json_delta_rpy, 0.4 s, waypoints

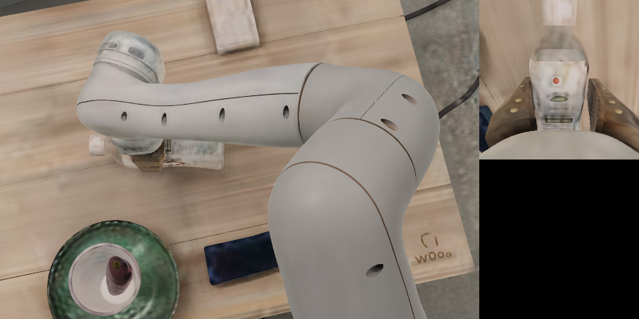R 592 42 77, 0 0 -100, 97 -25 0, 69. Camera 243 -11 1242, 24 -6 -97, -25 -97 0

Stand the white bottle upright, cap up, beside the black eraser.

{"arm": {"position": {"x": -56.6, "y": -79.4, "z": 40.8}, "rotation": {"roll": 24.9, "pitch": -9.0, "yaw": -5.7}, "grip": 0.27}}
